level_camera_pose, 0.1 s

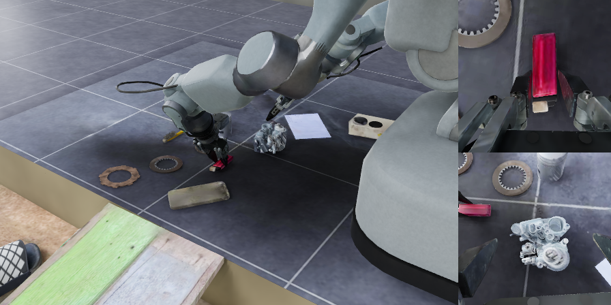R 127 613 1279, -51 82 25, 45 1 89, 101. L -22 714 1180, 27 87 42, 85 0 -53, 29. Camera 734, 0 50 87, 100 0 0
R532653570449582525545501589101 L495678545527587542585500447029

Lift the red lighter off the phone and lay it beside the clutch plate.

L494680545526587542585500447000
